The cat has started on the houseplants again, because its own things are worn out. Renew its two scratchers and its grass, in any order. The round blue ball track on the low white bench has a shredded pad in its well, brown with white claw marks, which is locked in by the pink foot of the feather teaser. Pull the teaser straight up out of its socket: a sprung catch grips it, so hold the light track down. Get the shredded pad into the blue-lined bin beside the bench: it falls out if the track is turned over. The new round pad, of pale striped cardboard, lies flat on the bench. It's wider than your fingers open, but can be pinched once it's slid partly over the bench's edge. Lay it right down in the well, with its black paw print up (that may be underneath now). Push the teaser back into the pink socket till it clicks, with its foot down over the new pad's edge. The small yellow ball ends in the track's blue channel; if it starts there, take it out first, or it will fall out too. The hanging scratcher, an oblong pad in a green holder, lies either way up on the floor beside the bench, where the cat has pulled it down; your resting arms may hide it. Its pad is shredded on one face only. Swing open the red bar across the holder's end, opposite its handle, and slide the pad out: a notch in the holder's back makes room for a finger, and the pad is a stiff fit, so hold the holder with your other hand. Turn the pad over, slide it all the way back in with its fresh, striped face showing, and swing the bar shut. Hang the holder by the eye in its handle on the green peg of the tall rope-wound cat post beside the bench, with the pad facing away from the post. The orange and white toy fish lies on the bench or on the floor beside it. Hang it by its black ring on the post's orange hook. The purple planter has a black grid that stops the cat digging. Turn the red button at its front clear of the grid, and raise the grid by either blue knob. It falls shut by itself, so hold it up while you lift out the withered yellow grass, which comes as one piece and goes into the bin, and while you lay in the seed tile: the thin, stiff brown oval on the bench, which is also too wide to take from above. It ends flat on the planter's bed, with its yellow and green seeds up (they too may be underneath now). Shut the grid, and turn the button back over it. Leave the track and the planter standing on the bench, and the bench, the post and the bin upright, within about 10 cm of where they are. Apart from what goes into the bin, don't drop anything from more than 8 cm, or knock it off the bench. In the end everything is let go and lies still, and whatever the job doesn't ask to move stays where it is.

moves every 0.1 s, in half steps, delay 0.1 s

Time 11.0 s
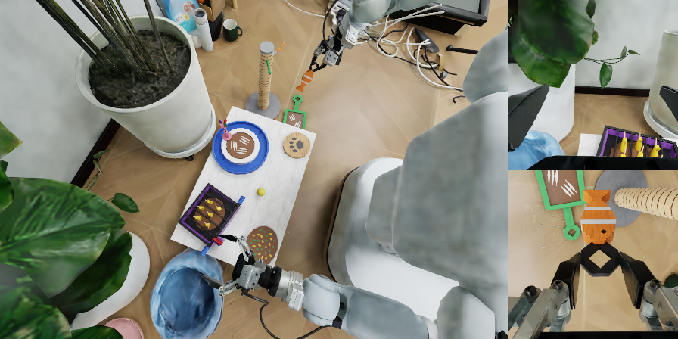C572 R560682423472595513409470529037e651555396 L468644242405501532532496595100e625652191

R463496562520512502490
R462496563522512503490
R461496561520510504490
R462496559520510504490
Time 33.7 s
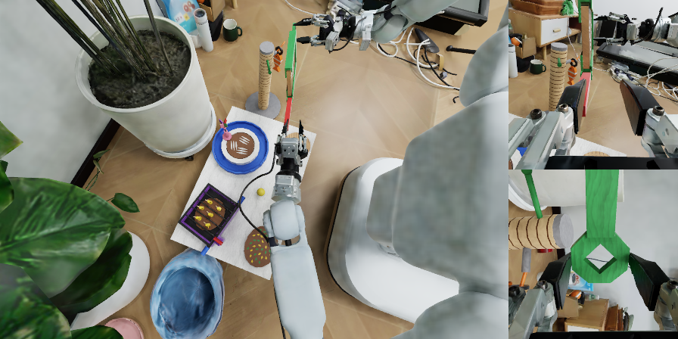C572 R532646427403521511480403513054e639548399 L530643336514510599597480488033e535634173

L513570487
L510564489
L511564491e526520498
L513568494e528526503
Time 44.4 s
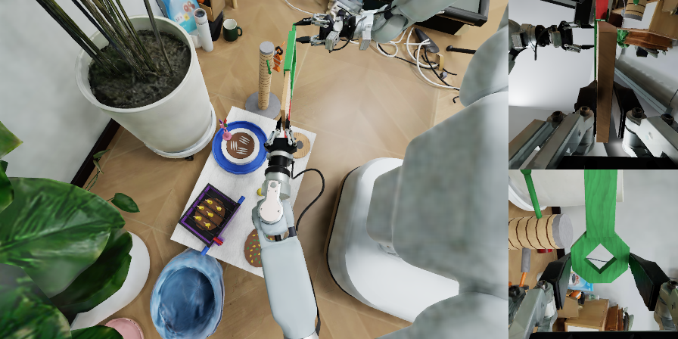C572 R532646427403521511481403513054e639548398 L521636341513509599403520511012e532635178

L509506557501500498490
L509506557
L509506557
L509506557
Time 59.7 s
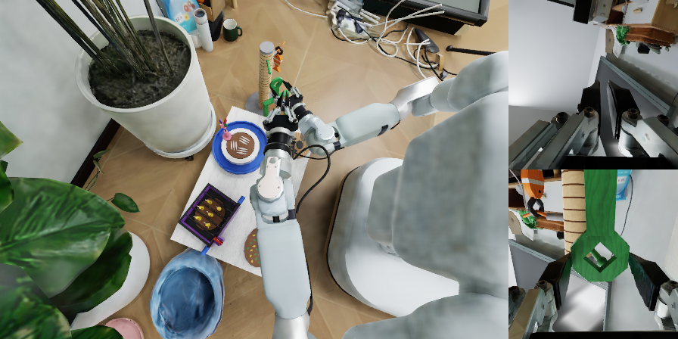C572 R520676398450507586413503450054e641652362 L519624350513510599403521510007e526637188

R497498489506512508490
R498498493504508506490
R496498494
hold
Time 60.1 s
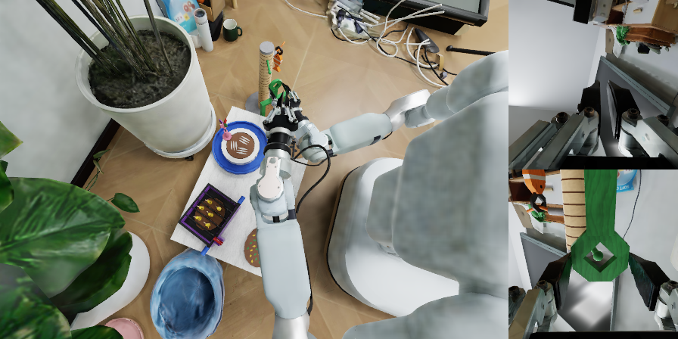C572 R519676396455503589411500455054e638657355 L519624350513510599403521510007e526637188

hold
hold
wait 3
R493484516
R485470533499500502490
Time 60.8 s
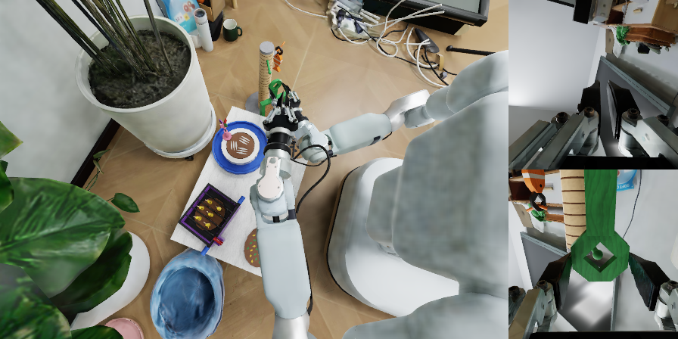C572 R519676396455502589411500455054e638657355 L519624350513510599403521510007e526637188

R484468537
R486478531
R488492523e496502499
R488494523e497504495
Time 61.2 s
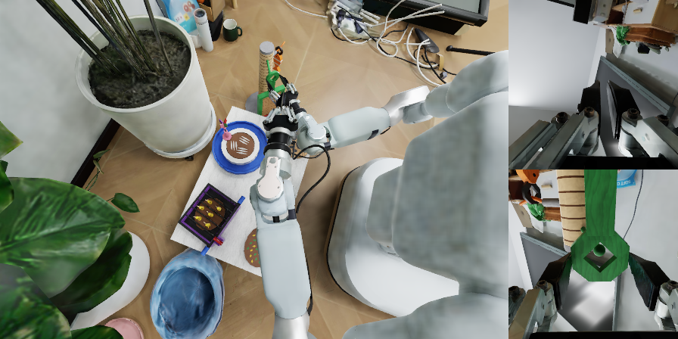C572 R516671402455502589411499455054e637656358 L519624350513510599403521510007e526637188

R491500522
R493502523
R491500520
R491500522
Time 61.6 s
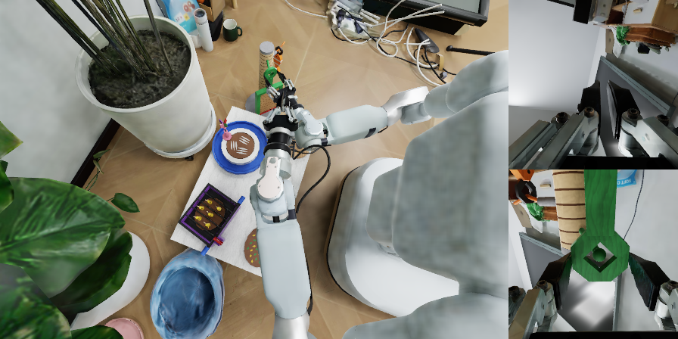C572 R514671406455502589411499455054e636656358 L519624350513510599403521510007e526637188

R492500525
R495500528
R498500518
R499502516
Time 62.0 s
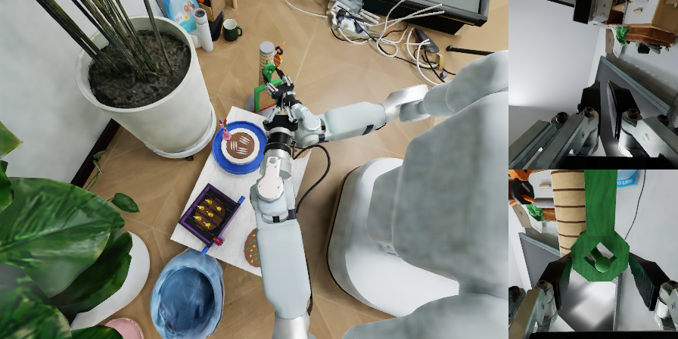C572 R513671410455502589411499455054e635656359 L519624350513510599403521510007e526637188

R501506517
R502504520
R503504518
R501510511
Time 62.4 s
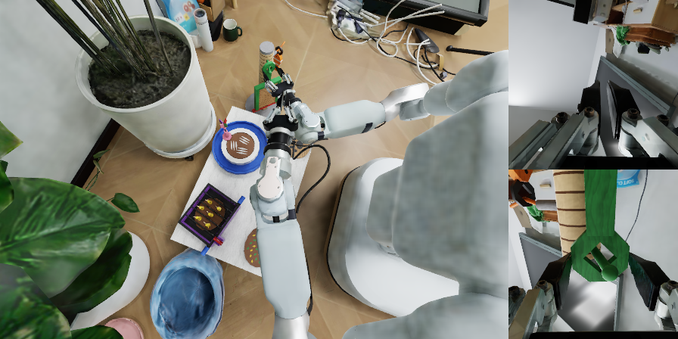C572 R513672413455502589411499455054e635655360 L519624350513510599403521510007e526637188

R500514506
R499514502
R500508500499500502522
R500506500500500500522
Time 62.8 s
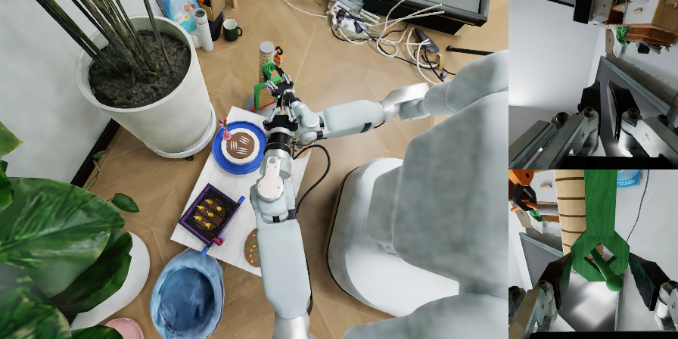C572 R513674414455501590410498455054e635655360 L519624350513510599403521510007e526637188

R500506500498500499519
R501504498498500499507
hold
hold
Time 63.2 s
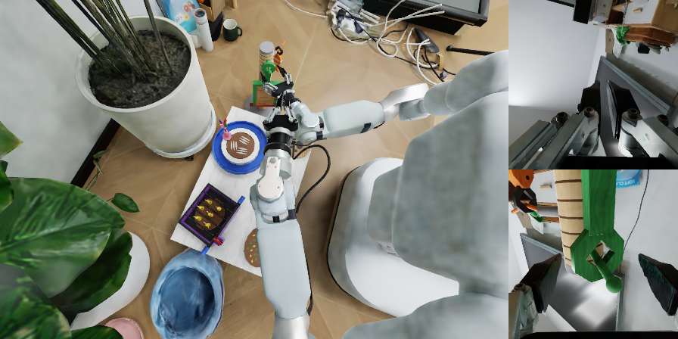C572 R513674414456501590410498456074e634656360 L519624350513510599403521510007e526637188

hold
hold
hold
hold
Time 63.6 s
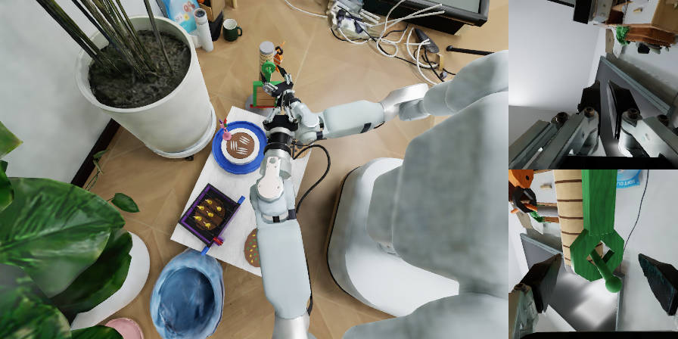C572 R513674414456502590410498456074e634656360 L519624350513510599403521510007e526637188

hold
hold
hold
hold
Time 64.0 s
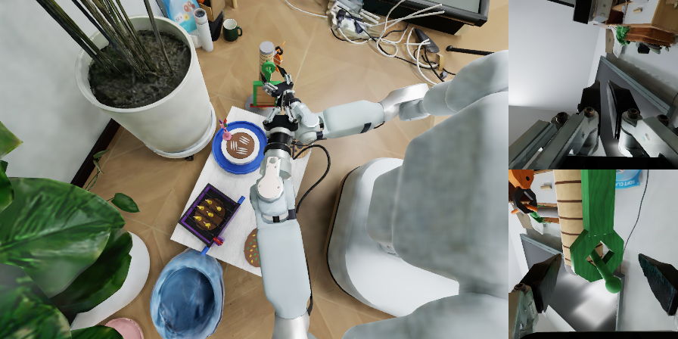C572 R513674414456502590410498456074e634656360 L519624350513510599403521510007e526637188

hold
hold
hold
R506500489 L492520479494492498540
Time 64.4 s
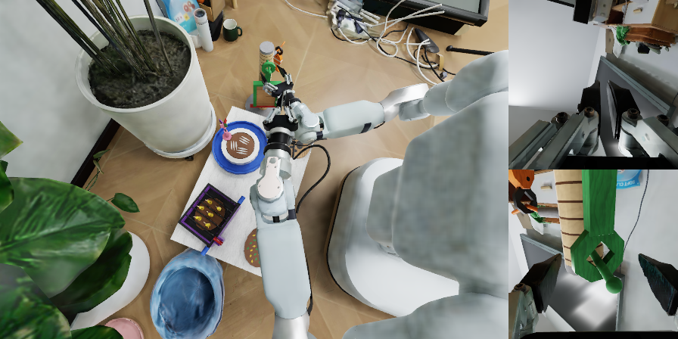C572 R513674414456502590410498456074e635656360 L519624350513510599403521510007e526637187

R512498477 L485538455487484496540
R514500471 L486546445485480493540
R512500470 L488540446487482494530
R514500471 L491544444485482493519
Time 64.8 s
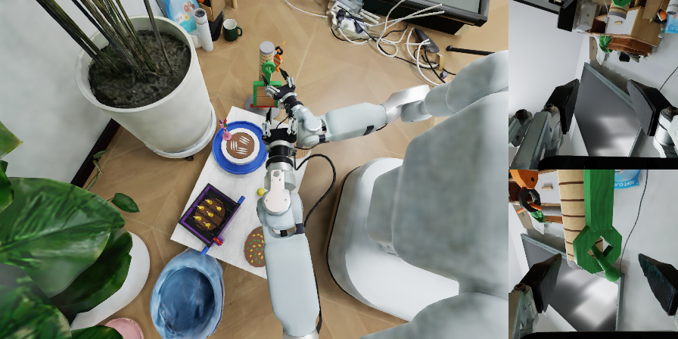C572 R515674410456502590410498456074e636656359 L516632341502518598403525497052e531635179

R514500471 L486542445485480495510
R507502484 L497524470490490497500
R504500487 L496524467490490497500
R507498485 L486534451487484494500
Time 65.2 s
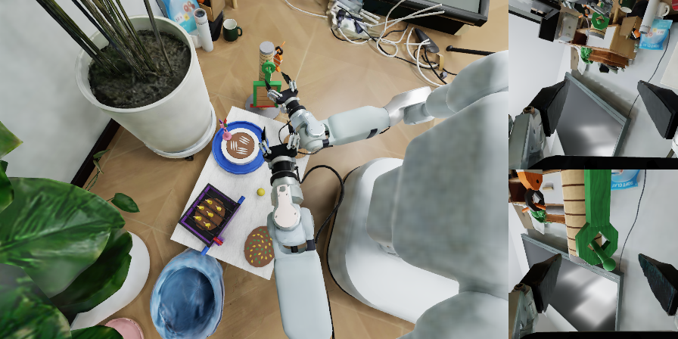C572 R517674406456502590410498456074e638656357 L513639332492527596405527484066e536633171

R508500482 L487544443485482493500
R506500489 L494524467492488498500
R506500489 L496524467490488497500
R507500485 L488534452487484496500
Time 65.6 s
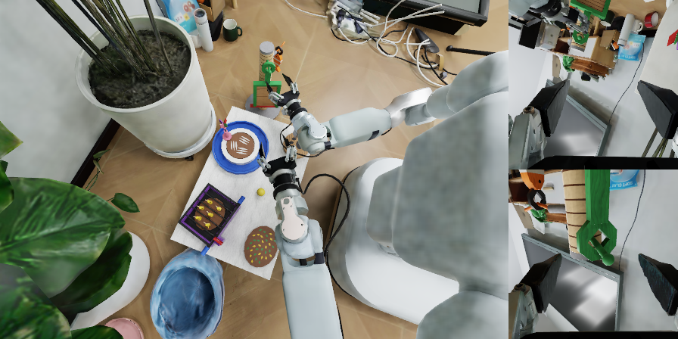C572 R518674404456502590410498456074e639656356 L511646323482536592409529471066e541630164

R508502482 L489542442485482493500
R504500487 L495526465491488495500
R504500489 L494524467492490498500
R507498485 L488532452489484496500
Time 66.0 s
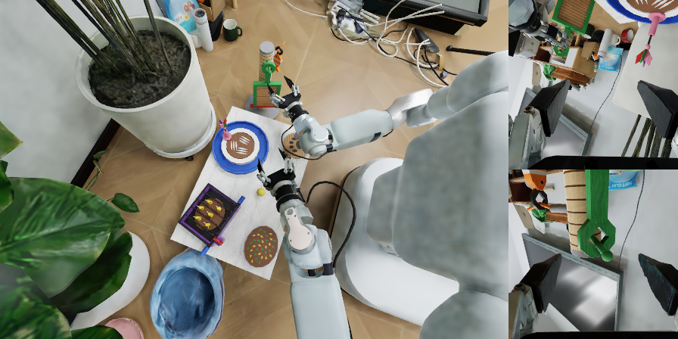C572 R519674401456502590410498456074e640657355 L509653314474544586413529460066e544626159

R510500482 L488542441485480493500
R506500487 L497524465491490495500
R502500494 L495524463490490497500
L490534448487484496500
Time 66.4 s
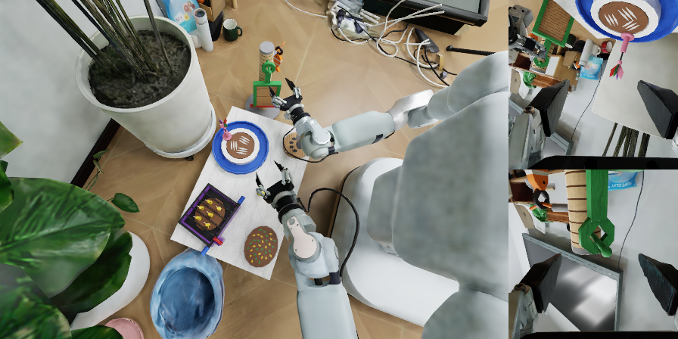C572 R520674399456502590410498456074e641657354 L506660304467552579419528448066e548623155

L490540440485482495500
L495524465490488497500
L495524465491488495500
L491532449487484494500
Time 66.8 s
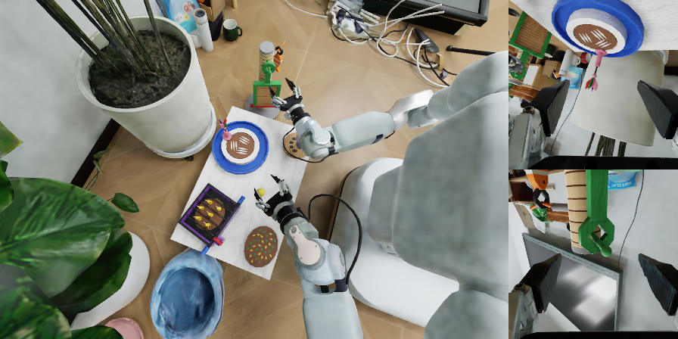C572 R521674399456502590410498456074e641657354 L505666294461559570426526437066e550619151

L489540437485482495500
L493524462490488497500
L495526463490488497500
L491532449489484496500
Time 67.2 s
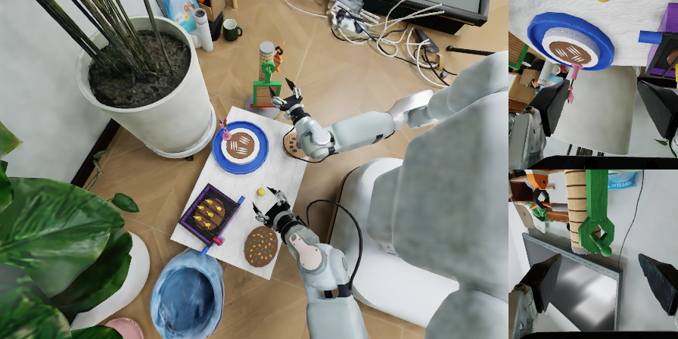C572 R521674399456502590410498456074e641657354 L503672285456566561433523429066e552616149

L491540438485482493500
L496526461491488495500
L493524462490488497500
Re503502490 L491534444487484496500
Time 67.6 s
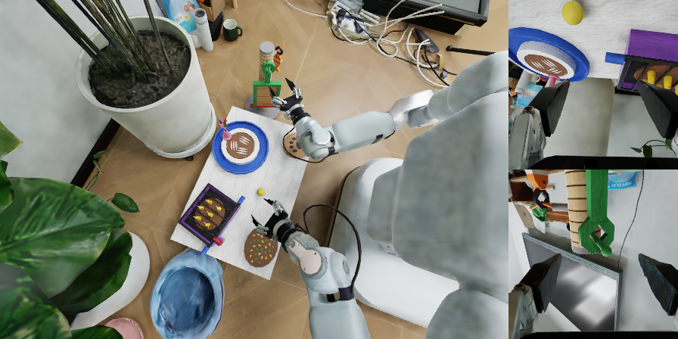C572 R521674399456502590410498456074e641657354 L501679274452572550443518420066e553614147

Re503502490 L489540437485482493500
L493528458489488494500
L492524460490488497500
L491532444487482496500
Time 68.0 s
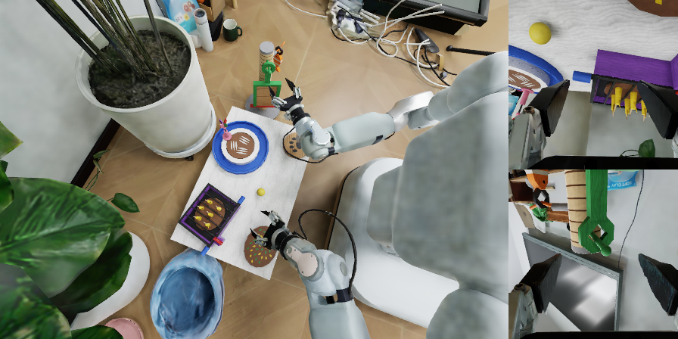C572 R521674398456502590410498456074e641657353 L499685264451578539453513413066e554613147

L491538438485482495500
L494526460490488497500
L497524465493490496500
L497524465493490496500
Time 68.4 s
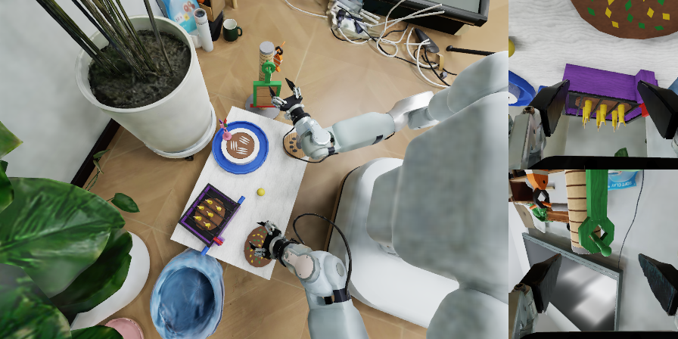C572 R521674399456502590410498456074e641657353 L498691254449582527462507408066e555613146

L494520467490490497500e510510501
L496516473492492498500e510512501
L495512482496494499500
L495512482496496499500
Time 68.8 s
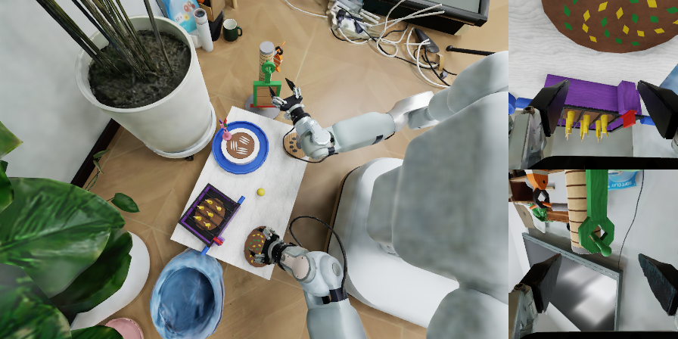C572 R521674399456502590410498456074e641657353 L497694248450584520468503405066e555614146

L497510484496496499500
L497508484496496499500
L499508485496496499500
L497510484496494499500
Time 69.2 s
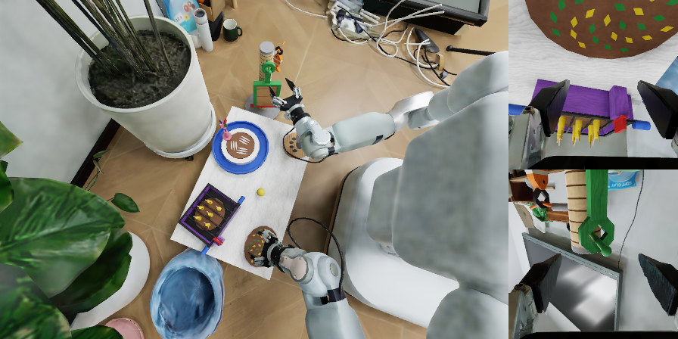C572 R521674399456502590410498456074e641657353 L497696245450585517470501404066e556614146

L497508491
L499504497
hold
hold
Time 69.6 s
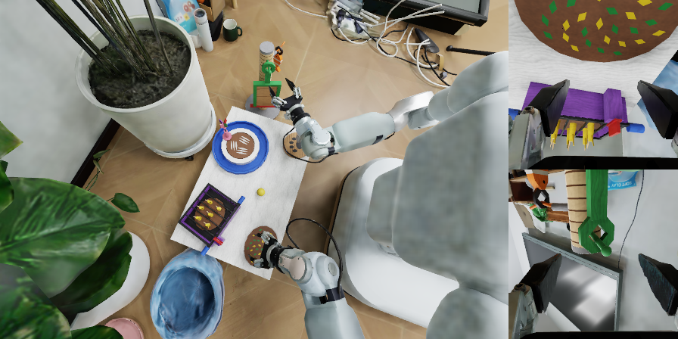C572 R521674399456502590410498456074e641657353 L496697244450585514472500404066e556615147

hold
L483526501
L468550502500496500500
L475540500
L479532501
L475536505500498500500
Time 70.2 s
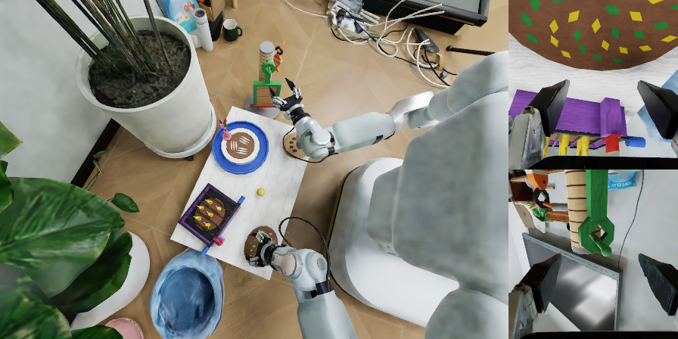C572 R521674399456502590410498456074e641657353 L492704244450585513475500403066e556620149

L480534502
L487526502
L504512499
L522504497
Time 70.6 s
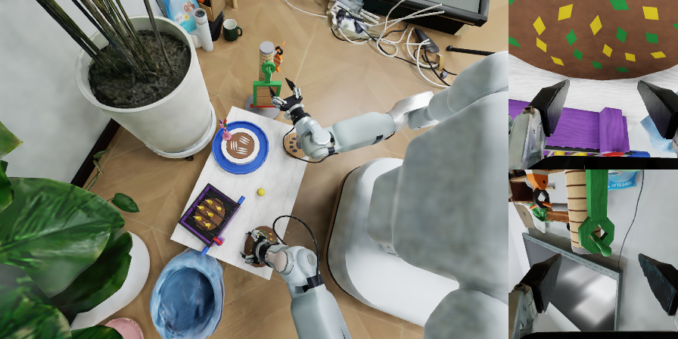C572 R521674399456502590410498456074e641657353 L489710244450585513476500403066e555623151

L535502503500516500500
L540502507500530500500
L545502504498536499500
L549504505498538499500
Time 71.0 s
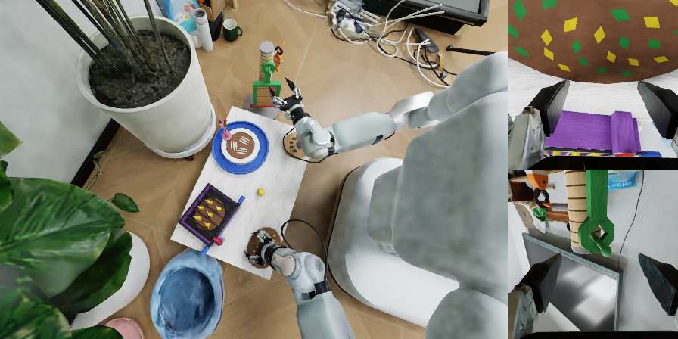C572 R521674399456502590410498456074e641657353 L494710246451585520463500407066e556618148

L539502504501532498500
L529504501499524497500
L521502494498512499500
L521502492
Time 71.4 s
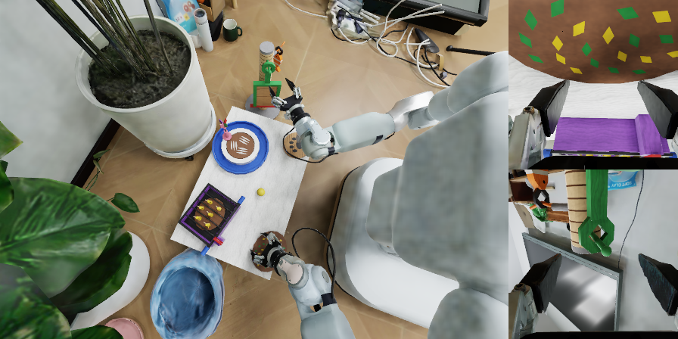C572 R521674399456502590410498456074e641657353 L500710247456585529445500417066e556609144

L506484500
L491466510
L479430512
L482404509
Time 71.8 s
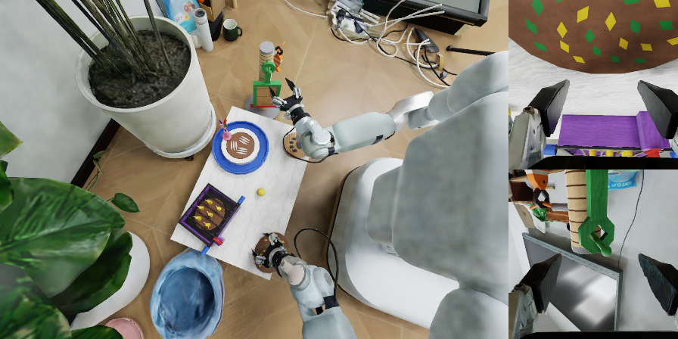C572 R521674399456502590410498456074e641657353 L501706247458586529444501417066e556607144

L491432508
L496474507
hold
hold
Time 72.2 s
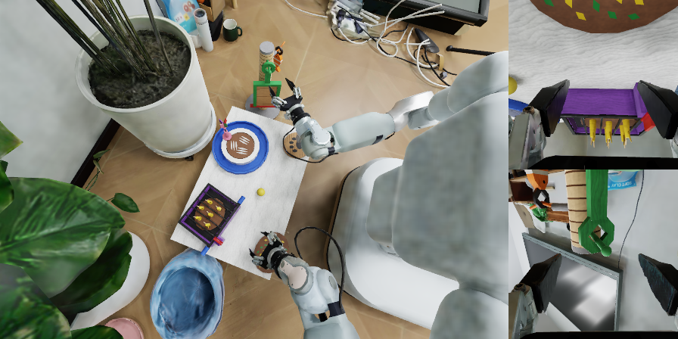C572 R521674399456502590410498456074e641657354 L500695248457585530444500417066e555601142

hold
R494500487501490496462 L475484492499498497460
R486498472504478493462 L450470486497496495460
R488498467503476490471 L432460484496496499468
R488500460504474489489 L439464488497498501486
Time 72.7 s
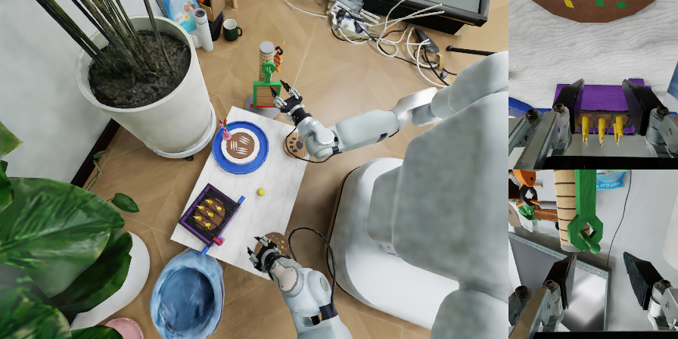C572 R518673395447502585415501447043e644654357 L495692246460587528445501416033e554600142

R484498451504468487500 L442468490499498502495
R486500447505466485500e520450568 L447472489
R486498447506466487500e512444573 L447472489
R483498444506464487500 L456478492
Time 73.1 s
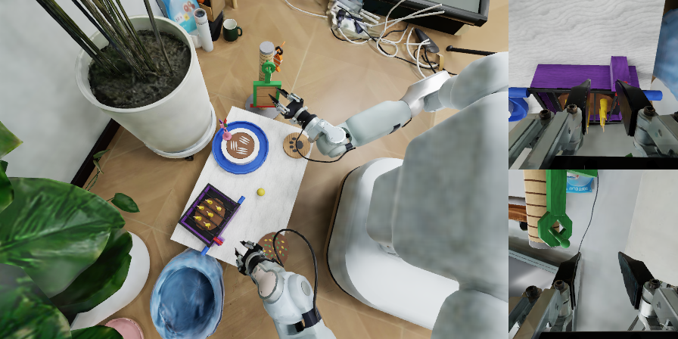C572 R515674386430506571430511430036e649646367 L484686244459587526446500416024e552600143

R485500443504464487500 L463484496
R489502442504466487500 L466486500
R491502443506466487500e490442562 L466486500501498498500e484494505
R491504443507466485500e484440562 L466486500e481490506
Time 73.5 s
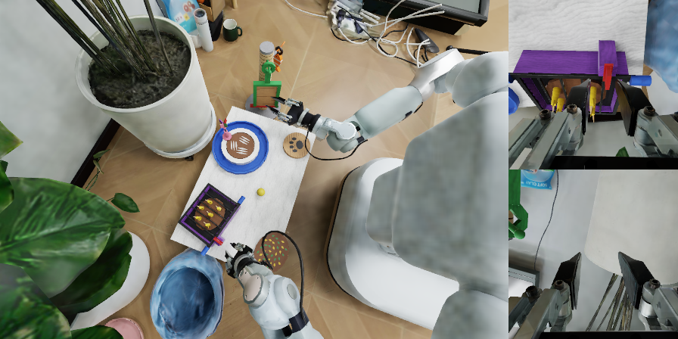C572 R512674374415511551451520415036e651636378 L477683243459588526446500416024e551601144

R486500441506464487500 L468488496
R489500437504466487500 L482494498
R492502441506468487500 L493498502
R491502436506466487500
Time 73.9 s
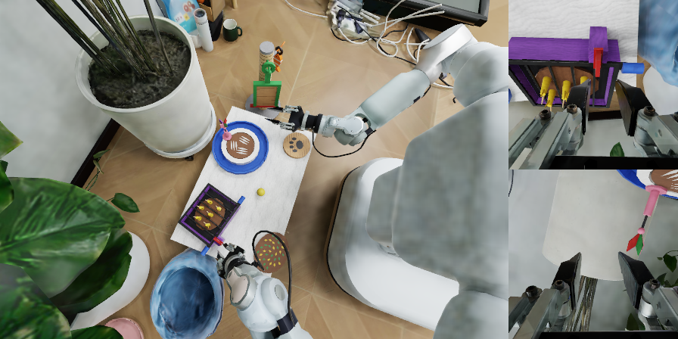C572 R510675361406519529476527407036e649625388 L472681242459588526447500415024e548600145

R491506436506466487500e478456535 Le496486499
R491504438506466487500e475462532 Le496482499
R489506436508466488500
R490506434506466489500
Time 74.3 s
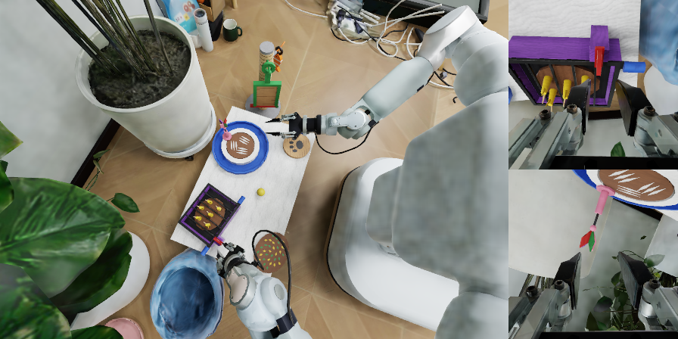C572 R508677347404528506504533406036e645618393 L472681243459588526447500415024e547598145

R491508432506466489500
R488508435508468490500
R486508432508468490500
R490502459504480495500e474496510
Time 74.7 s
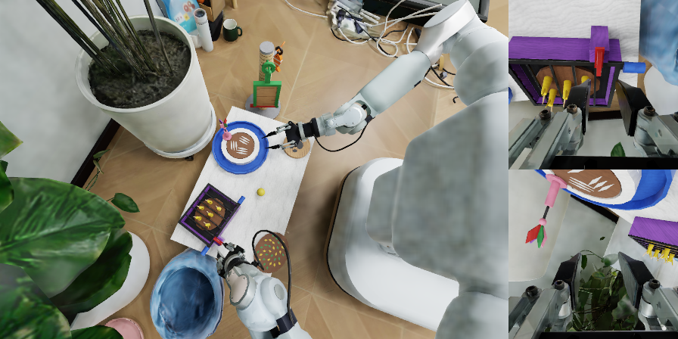C572 R506680332408537483530535411036e642616396 L472681242459588526447500415024e547598145

R488504460504482495500e469498511 Le496484499
R487512443505474491500 Le496484499
R487504456504480495500
R485506457504482495500
